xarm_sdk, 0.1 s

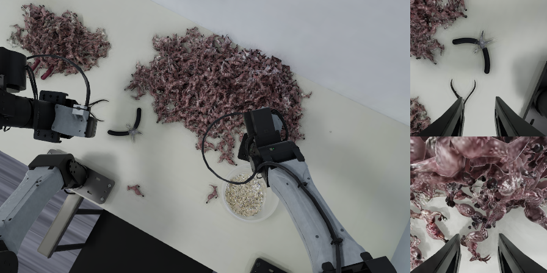R 289 -87 18, 21 2 -98, 20 -98 2, 41. L 139 317 134, 24 -28 -93, -94 -32 -14, 35. Camera 152 6 753, 13 6 -99, 45 -89 0
right.set_servo_cartesian([288.8, -86.5, 17.6, 178.8, -12.4, 12.0])
right.set_gripper_position(355)
left.set_servo_cartesian([138.9, 316.8, 134.3, -171.4, -19.6, -74.0])
left.set_gripper_position(306)

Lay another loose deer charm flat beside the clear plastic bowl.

right.set_servo_cartesian([290.3, -84.6, 17.7, 179.1, -12.7, 12.1])
right.set_gripper_position(363)
left.set_servo_cartesian([138.9, 316.8, 134.2, -171.4, -19.6, -74.0])
left.set_gripper_position(318)
